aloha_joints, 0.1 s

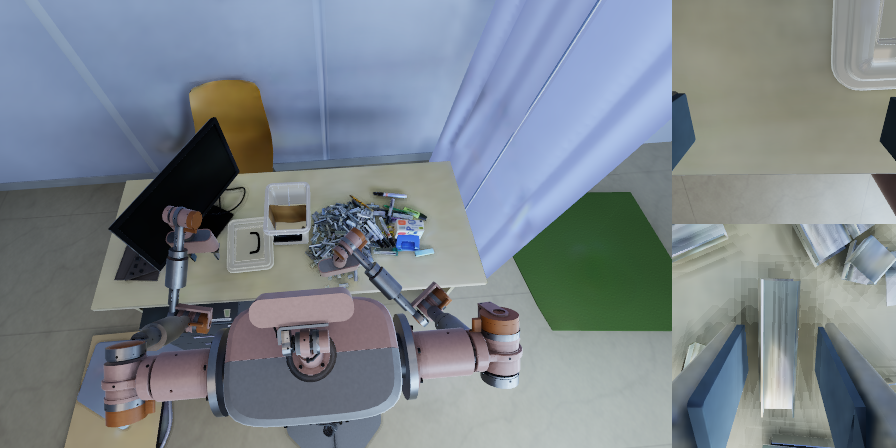R joints 128 -96 -129 -84 15 108 34, 389 -73 19, 18 2 -98, 15 -99 1, 28. L joints -114 -86 103 -109 -13 131 -18, 450 406 118, -1 -1 -100, -2 -100 1, 78. Camera -108 -50 1261, 50 -2 -87, -8 -100 -2
[-1.982, -1.497, 1.801, -1.905, -0.231, 2.289, -0.312, 1.00, 2.233, -1.673, -2.258, -1.471, 0.257, 1.890, 0.602, 0.36]

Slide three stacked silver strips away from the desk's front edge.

[-1.982, -1.497, 1.801, -1.905, -0.231, 2.289, -0.312, 1.00, 2.240, -1.660, -2.283, -1.469, 0.279, 1.875, 0.634, 0.35]
